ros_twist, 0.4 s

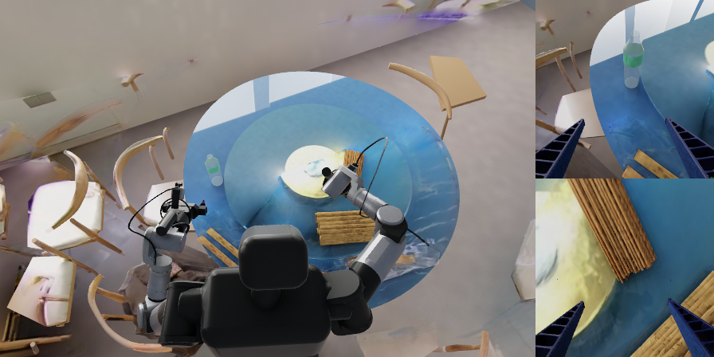R 522 -374 84, 38 -32 -87, -65 -76 0, 103. L 440 285 230, 82 -11 -56, -14 -99 0, 103. Camera -129 -11 1348, 50 -2 -86, -5 -100 -1

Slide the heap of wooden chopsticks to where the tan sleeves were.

right_twist: {linear: {x: 0.038, y: -0.038, z: -0.011}, angular: {x: -0.08, y: -0.11, z: 0.23}}
right_gripper: {position: 0.103}
left_twist: {linear: {x: 0.000, y: 0.000, z: 0.000}, angular: {x: 0.00, y: 0.00, z: 0.00}}
left_gripper: {position: 0.103}
